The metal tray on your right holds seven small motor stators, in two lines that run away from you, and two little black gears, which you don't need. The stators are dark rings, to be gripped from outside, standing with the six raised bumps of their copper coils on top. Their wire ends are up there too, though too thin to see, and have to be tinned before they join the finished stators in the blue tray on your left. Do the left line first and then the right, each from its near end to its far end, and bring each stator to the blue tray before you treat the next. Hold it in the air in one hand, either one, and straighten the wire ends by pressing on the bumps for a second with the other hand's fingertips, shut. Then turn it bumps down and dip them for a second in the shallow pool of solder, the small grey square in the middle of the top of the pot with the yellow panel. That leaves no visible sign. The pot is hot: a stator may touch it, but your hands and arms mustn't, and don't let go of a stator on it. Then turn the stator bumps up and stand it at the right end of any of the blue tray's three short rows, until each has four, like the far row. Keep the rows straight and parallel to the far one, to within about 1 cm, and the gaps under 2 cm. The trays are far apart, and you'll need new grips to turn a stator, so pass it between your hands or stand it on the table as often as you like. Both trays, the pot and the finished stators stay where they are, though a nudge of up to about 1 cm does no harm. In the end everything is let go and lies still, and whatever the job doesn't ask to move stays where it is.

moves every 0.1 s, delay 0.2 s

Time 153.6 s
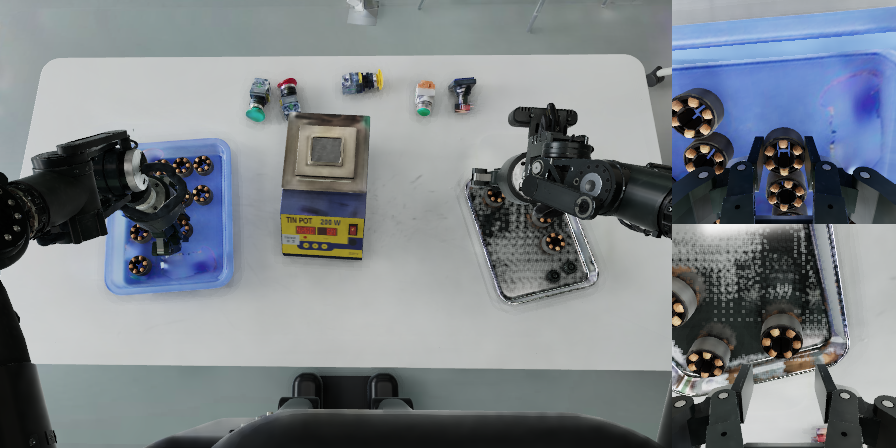C573 R566704327502595532400499509049e583594273 L427712309501600500499500600035e418596275

R500519489 L500491499500500500507
R499517494 L500483498
R499512498 L503472501501500499500
R499508498 L507466501501501497500e497469494
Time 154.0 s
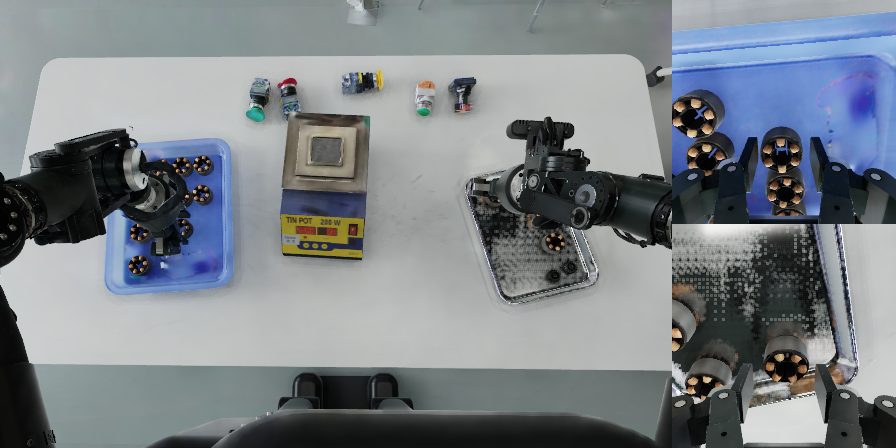C573 R566710325503595532400500509049e583597273 L427709308501600500499500600045e418594275

R499504499 L506473501501501497500
L515478500503502492507
L525479497505503487507
L523481499505502489505
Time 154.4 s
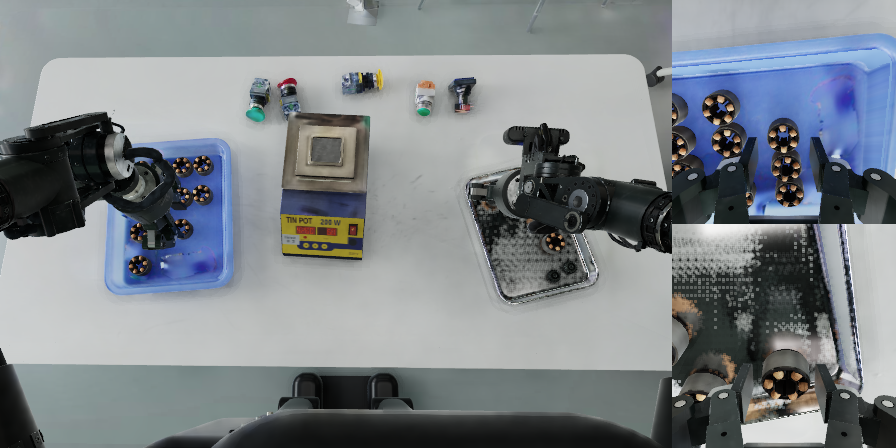C573 R566712324503595532400500509049e582600274 L430699308505600501501499600046e416585273

R500500500500499500473 L523481499504502489500
R500499500500499500473 L528478499505504487500
R500499500500500500483 L522482500505503489500e493489492
R500485500500500500489 L525480499505503488500
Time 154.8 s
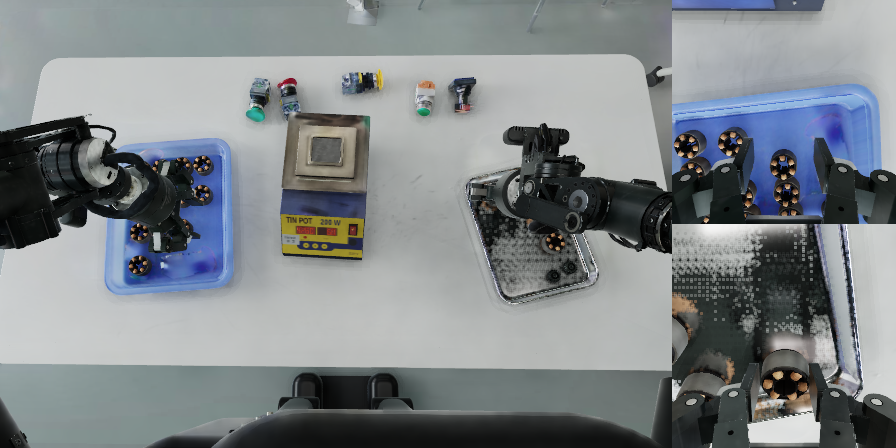C573 R566712324502595532400500508037e583599274 L440691307523597506504492600051e411579269

R500471500500500500489 L531476497506503485500
R496462501502499502489 L531476498506503485500
R491462498503498505490 L525480498505503487500
R490462497504497507490 L523482498504503488500
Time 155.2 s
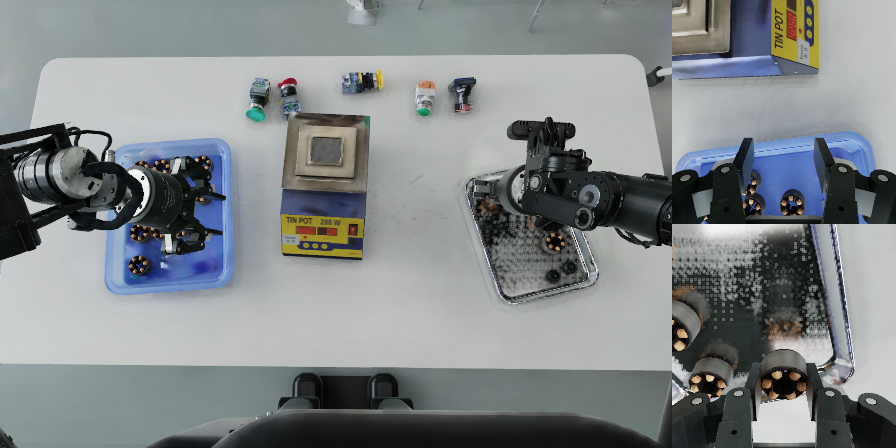C573 R566706323502595532400499508035e584594273 L452683306541590512506484599051e407576265

R494475500503498504490 L514489499503502493500
R487473496505497508490 L519486498504502491500
R477465489508494514490 L531477497505504485500
R474457488509493517490e535483470 L536473496506504482500
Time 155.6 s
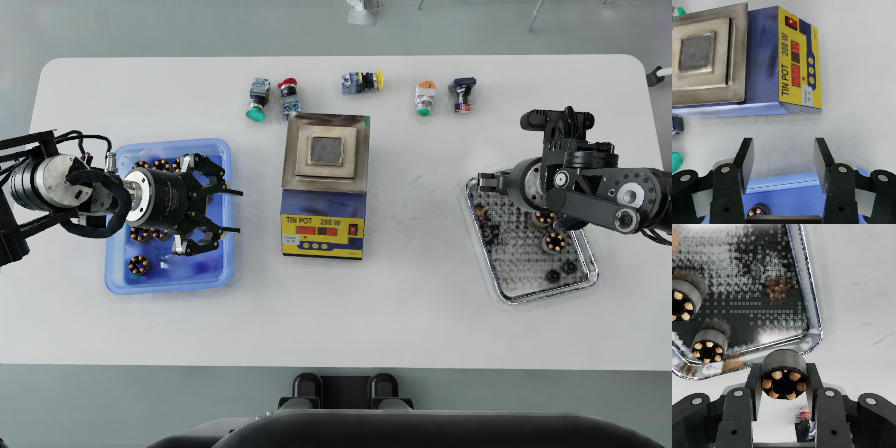C573 R562694322493593536400492504035e591584268 L460676305555582515507478597051e403576263

R475456488509493517490e534488468 L534474496506504483500
R476456487509494517490 L535474495506504483500
R476457486509494517490 L535474496506504483500
R475457487509493517490 L535474495506504483500
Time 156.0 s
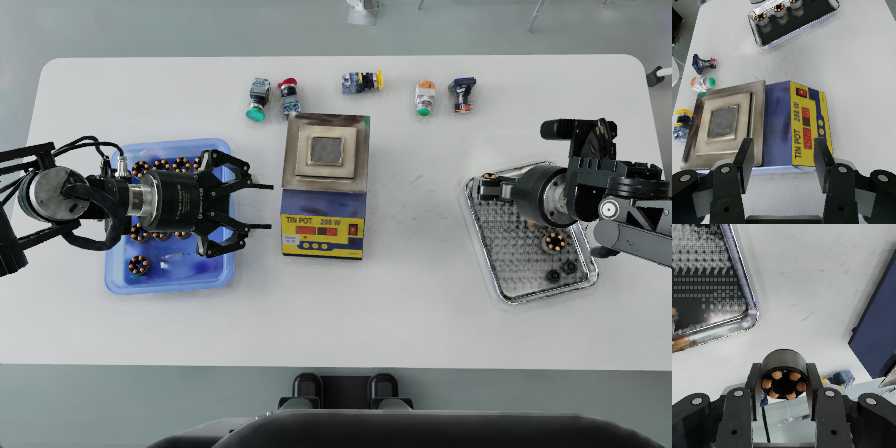C573 R551678317469584545405470491035e602579258 L475665304574565517506468594051e401577261

R475457487509493517490 L535474494506505483500
R475456487509493517490 L536475493506505482500
R475456487509493517490 L536475495506505482500
R475457487509493517490 L535475495505504483500
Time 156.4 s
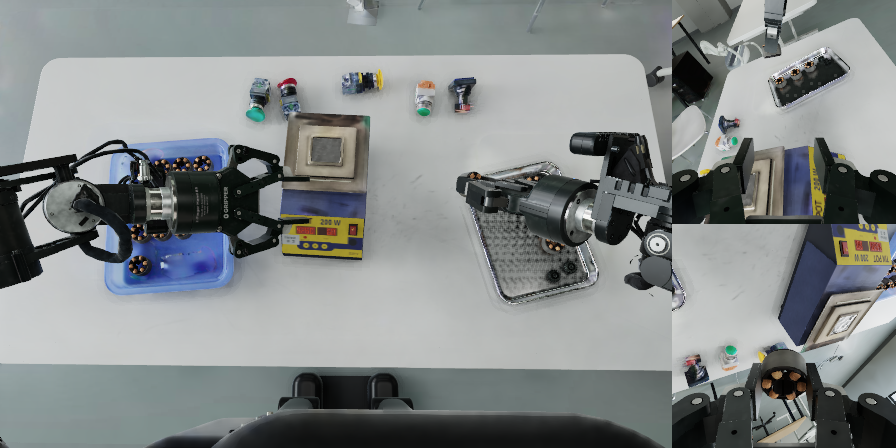C573 R540661311445568549417450477035e610576247 L489653302589543517503458591051e401582263

R475457486509493517490 L535474495505504483500
R476459486508493516490 L534472495505505484500e505524508
R476459485508493516490 L533470496505504484500e505525507
R474467487507495513490e504507498 L523477497504502488500
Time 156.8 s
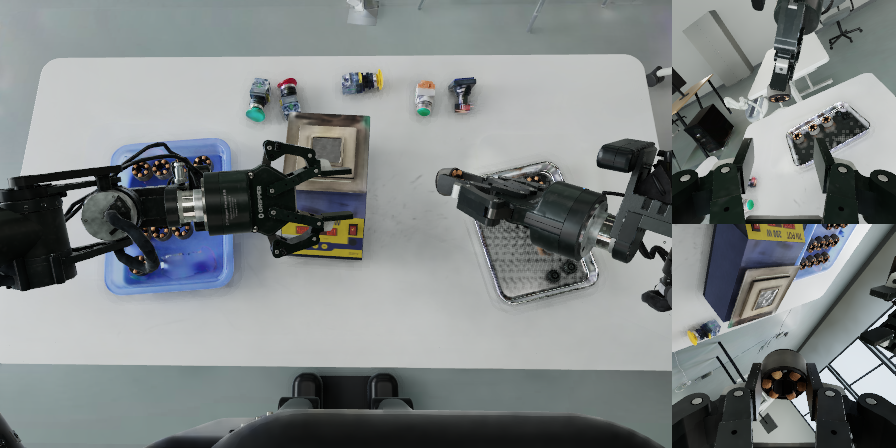C573 R530643305426545550434436461035e615577239 L504642300598518513497451587051e404588267

R472476489505496509490e500507506 L517483497503502492500
R476486491503497506490 L511488499502502495500
R479493494501498503490 L506494499e498509499
R479498496 Le495510497
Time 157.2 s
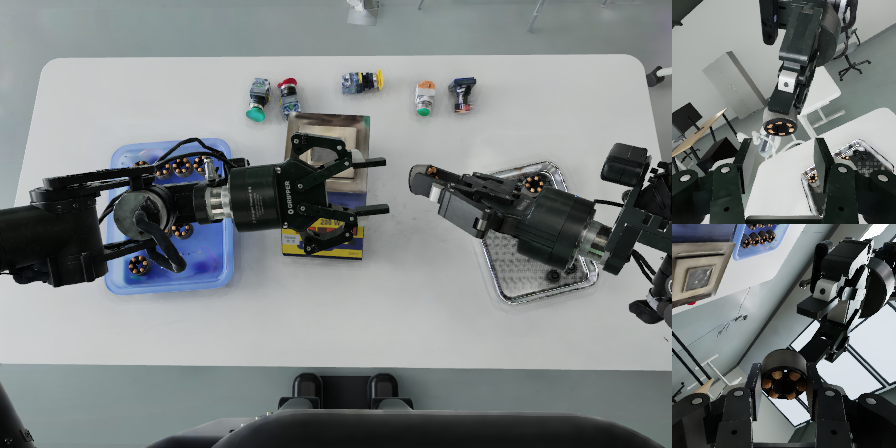C573 R519631301417528548448430451035e615579239 L513633299599502510492447584051e406594269

R485499497
R494499497
L499500501500499500471
L500500501500499500471
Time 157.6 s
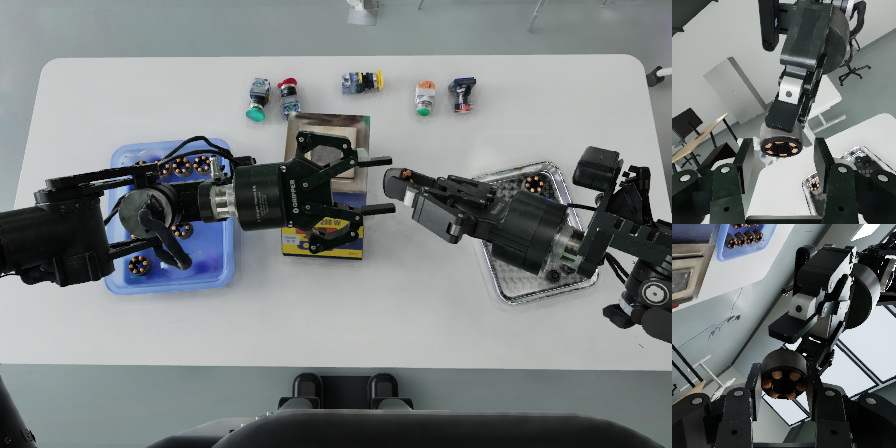C573 R513630300416526547450429450035e613579243 L514632299600500509492447584051e405597269

L500499500500500500481
L501500499500500500489
R501498499499498499514 L501500499500500500489
R503497499498496498513 L500500499500500500489
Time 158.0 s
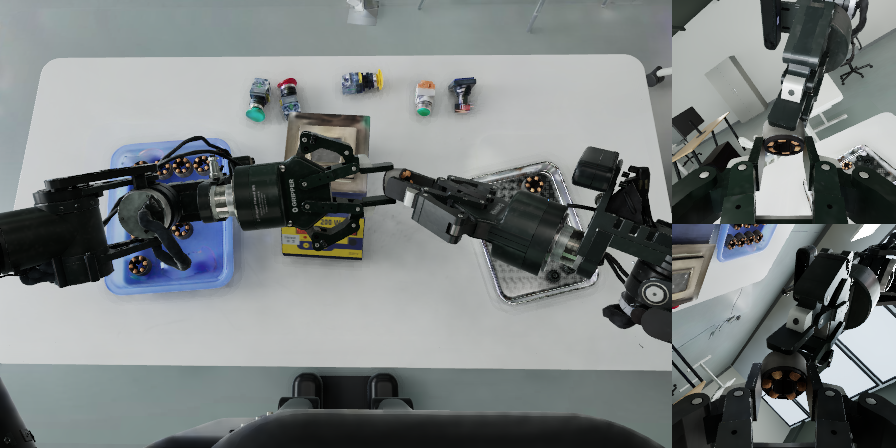C573 R513630300416527547450429450035e613579243 L513632299599500510492447584034e405597269

R506495500496493495509
R509495500494491493500 Le496508497
R509493501495490493500 Le495509497
R509493501494490493500
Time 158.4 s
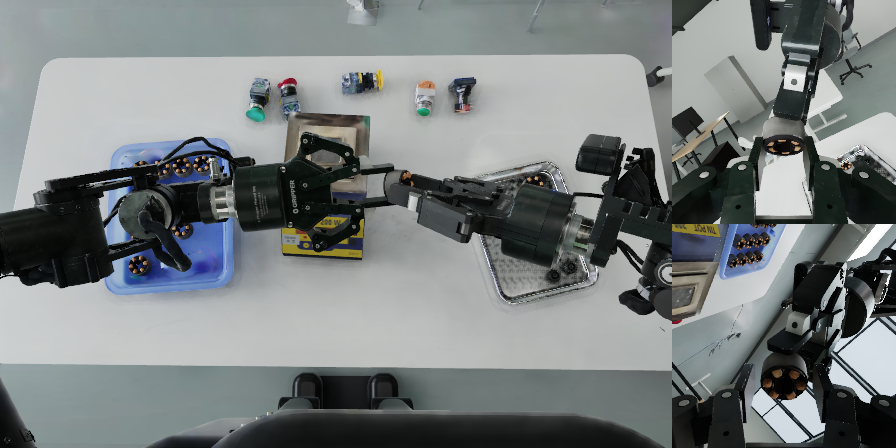C573 R514630298414534538450429451046e614577241 L514632299600500510492447584034e405597269

R508494501495492494500
R506494501497494496500
R502497501499497498460
R499499502500499499460
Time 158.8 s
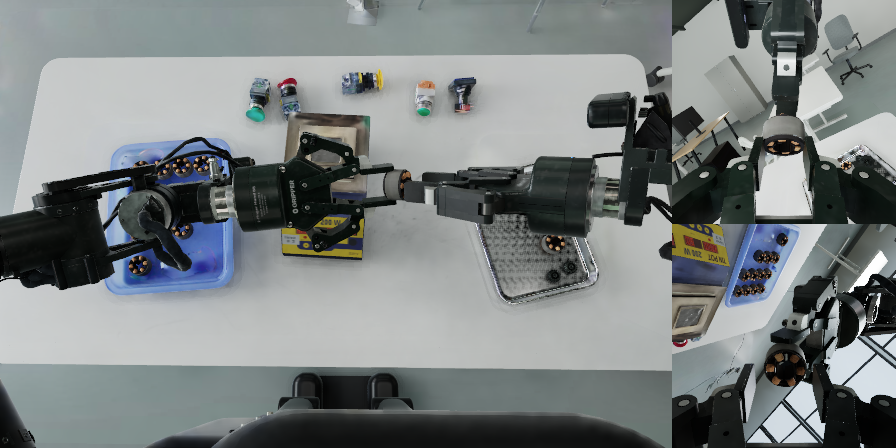C573 R518628297413544523450429450046e613574241 L513632299599500510492447584034e404599268

R498501501500499499468
R498501501500500500487 Le497507498
R496501501 Le497507497
R495503500
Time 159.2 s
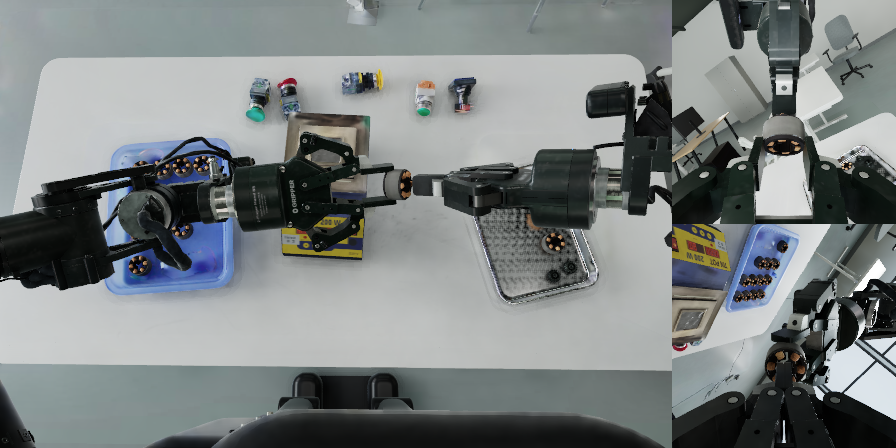C573 R518628298414546521450429450000e612573242 L514632299600500510492447584034e404599268

R495504500
R494504501
R496502501
R497500499 L502498499
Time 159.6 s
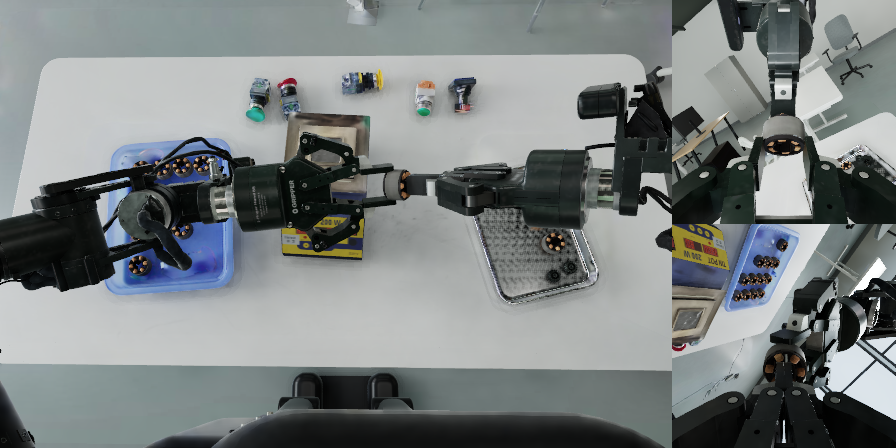C573 R516629298414545522450429450000e611574243 L513632299599501510492447584034e403600267

R498500499 L502497498
R498500499 L502497498
R498500498 L502497498
R498500498 L502497498
R498500498 L502497498
R498500498 L502497498
R498500498 L502497498
R498500498 L502497498
R498500498 L502497498
R498500498 L502497498
R498500498 L502497498
R498500498 L502497498
R498500498 L502497498
R498500498 L502497498
R498500498 L502497498
R498500498 L502497498
R498500498 L502497498
R502498498 L495502501503502501490
R505496497 L488508505505504503490
R509495498500500500540 L487511511509504508490
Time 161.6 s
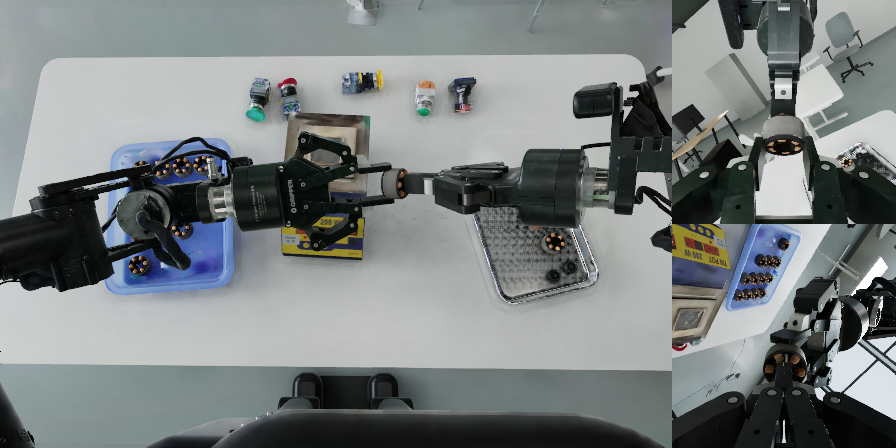C573 R516629298414546522450429450000e611574244 L513632299599501510492446584034e403600267

R510494498501500500540 L491511513513505511490
R512493498501500499540 L494509513515506512490
R513493497500500500522 L495510512514506512490e504498503
R515493497502499500509 L495509512514506512490e504499503
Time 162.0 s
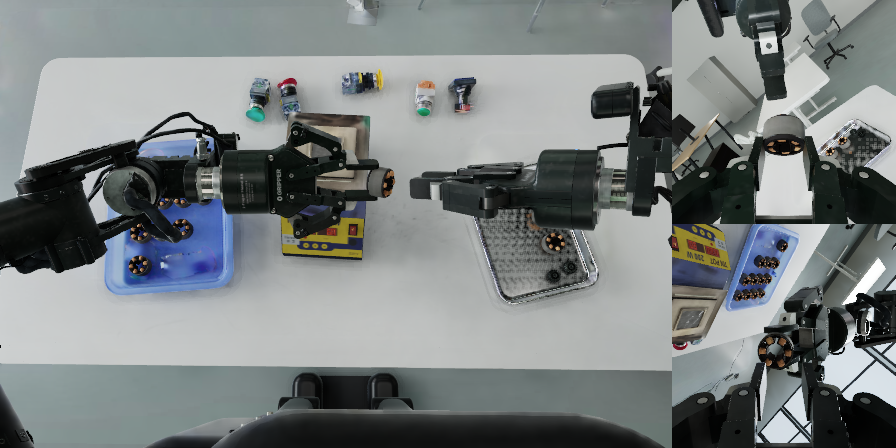C573 R519627297414546521450429450036e613574241 L509637303599512503505435575034e404598268

R517495498503499499500 L495509514514505512490
R510498501504499499500 L495510514514506512490
R504503502506498499500 L496509513514506512490
R499507502506497500500 L495509512514506512490
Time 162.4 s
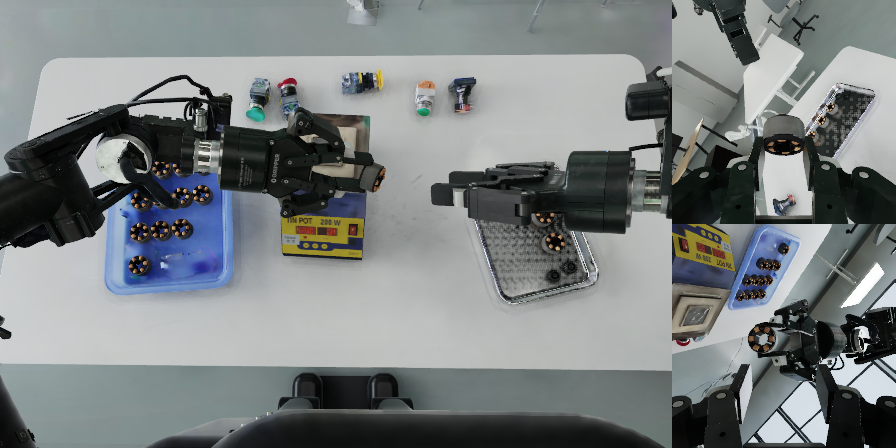C573 R524625296414546521451431447051e615574236 L506642307596529498525423559034e406596269

R496509502505498500500 L495509513514506512490
R494511502505498499500 L495509513514506512490
R494511501506497498500e500509507 L495509512514506512490
R494511501505497499500e500510507 L495509512514506512490e507498504
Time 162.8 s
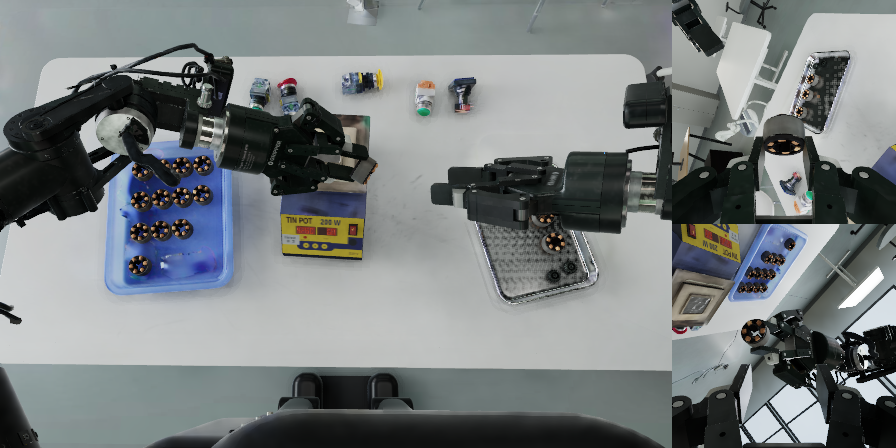C573 R524627297413544523452437439051e615575237 L504646311589546497543419539034e410593271

R494511501505497500500 L495509513514506512490e508499504
R494510501505497499500 L496508514514506511490
R494509502506497499500 L496509513514506511490
R494510502506497499500 L497507513514506511490
